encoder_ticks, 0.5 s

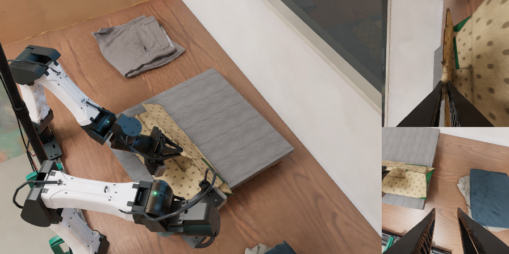R joints -37 76 77 -69 -27 -47, 269 -361 252, 54 16 -83, 26 -97 -1, 39. L joints -54 100 49 25 -26 63, 339 -85 148, 84 -39 -38, -44 -6 -90, 11. Camera 26 -756 1221, 29 54 -79, 88 -47 0
1630,2915,2927,1260,1736,1508,39,1432,3187,2611,2335,1757,2768,11

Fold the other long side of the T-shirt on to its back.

1630,2915,2927,1260,1736,1508,40,1425,3180,2587,2347,1728,2777,0
